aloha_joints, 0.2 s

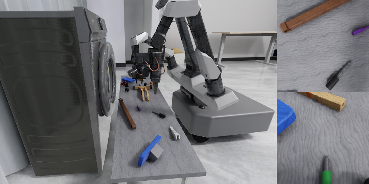R joints 27 130 -65 23 -33 132, 276 -263 334, -7 -48 -88, -98 18 -2, 31. L joints -11 93 -49 23 3 4, 264 293 472, 0 0 -100, -22 -98 0, 23. Camera 451 1023 770, -12 -92 -37, -99 13 -1
[-0.190, 1.624, -0.860, 0.407, 0.050, 0.067, 0.26, 0.468, 2.263, -1.133, 0.398, -0.584, 2.295, 0.35]

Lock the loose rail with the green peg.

[-0.190, 1.624, -0.861, 0.407, 0.050, 0.067, 0.27, 0.450, 2.276, -1.112, 0.353, -0.572, 2.278, 0.34]
